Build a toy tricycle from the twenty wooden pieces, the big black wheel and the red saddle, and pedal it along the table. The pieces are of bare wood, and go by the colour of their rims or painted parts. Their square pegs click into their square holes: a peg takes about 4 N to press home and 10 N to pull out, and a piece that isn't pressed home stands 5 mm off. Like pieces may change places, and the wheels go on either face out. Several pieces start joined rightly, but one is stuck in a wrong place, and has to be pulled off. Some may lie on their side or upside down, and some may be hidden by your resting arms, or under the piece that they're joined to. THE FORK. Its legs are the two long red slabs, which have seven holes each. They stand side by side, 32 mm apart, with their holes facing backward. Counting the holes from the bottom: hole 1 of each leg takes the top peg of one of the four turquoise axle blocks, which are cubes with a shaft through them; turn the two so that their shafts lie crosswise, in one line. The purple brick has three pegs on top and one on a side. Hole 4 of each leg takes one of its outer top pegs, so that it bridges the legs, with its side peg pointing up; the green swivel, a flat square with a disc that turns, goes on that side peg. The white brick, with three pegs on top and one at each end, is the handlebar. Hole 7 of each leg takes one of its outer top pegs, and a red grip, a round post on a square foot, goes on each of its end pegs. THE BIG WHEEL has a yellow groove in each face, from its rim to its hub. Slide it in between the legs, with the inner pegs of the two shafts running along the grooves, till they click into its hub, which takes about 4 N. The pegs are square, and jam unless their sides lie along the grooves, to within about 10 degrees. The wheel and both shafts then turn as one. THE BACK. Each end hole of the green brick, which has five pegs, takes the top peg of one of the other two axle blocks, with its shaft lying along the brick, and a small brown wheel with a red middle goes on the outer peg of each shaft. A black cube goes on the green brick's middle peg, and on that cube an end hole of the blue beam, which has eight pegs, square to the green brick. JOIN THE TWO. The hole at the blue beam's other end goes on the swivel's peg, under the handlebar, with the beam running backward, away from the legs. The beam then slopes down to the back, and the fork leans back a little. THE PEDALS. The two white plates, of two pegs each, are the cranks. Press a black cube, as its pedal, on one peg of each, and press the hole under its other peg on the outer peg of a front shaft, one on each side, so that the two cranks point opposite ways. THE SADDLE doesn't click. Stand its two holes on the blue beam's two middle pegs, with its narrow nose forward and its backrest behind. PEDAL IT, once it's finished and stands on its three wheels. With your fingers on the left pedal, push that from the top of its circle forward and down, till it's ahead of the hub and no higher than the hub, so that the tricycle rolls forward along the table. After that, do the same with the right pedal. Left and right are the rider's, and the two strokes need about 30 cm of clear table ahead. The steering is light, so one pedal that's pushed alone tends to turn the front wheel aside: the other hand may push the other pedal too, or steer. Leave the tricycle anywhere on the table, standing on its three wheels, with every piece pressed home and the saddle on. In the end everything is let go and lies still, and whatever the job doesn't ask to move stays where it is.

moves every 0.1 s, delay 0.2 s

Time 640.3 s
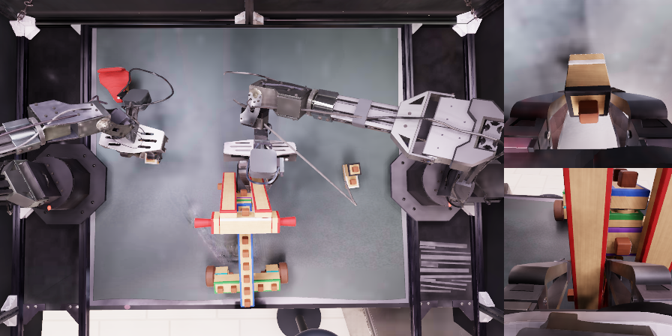C588 R505680239498556417600505501031 L439703260514595474402517511031

R502510502 L517504494509512489490
R502510503 L517504494509512490490
R502510502 L517504494510512490490
R502510502 L516504493510513490490
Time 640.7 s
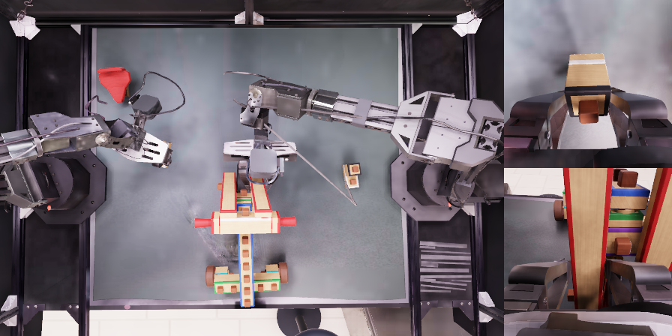C588 R505680239498556417600505501031 L446703258525595482409530529031

R502510503 L515504493510512490490
R502511502 L515504493510512490490
R502510502 L515503493510512490490
R502510502 L514503494511511491490
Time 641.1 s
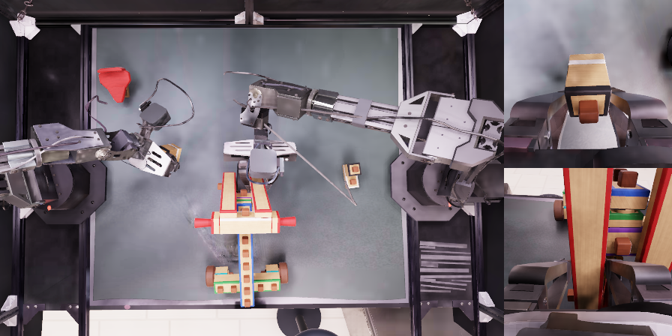C588 R505680239498556417600505501031 L452703256536593489419537546031

R502510502 L514503494511511491490
R502510502 L513504493511512491490
R502510502 L512504493511511492490
R502511502 L511505493511510492490
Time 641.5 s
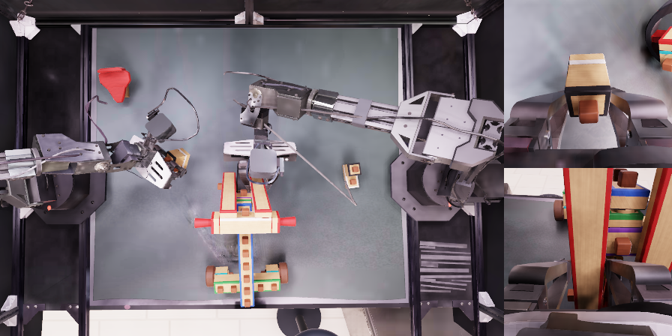C588 R505680239498556417600505501031 L458703254548587496434539564031

R502510502 L509506493512510492490
R502510502 L508506493512510493490
R502510502 L507506494512510493490
R502510502 L507506495513509493490
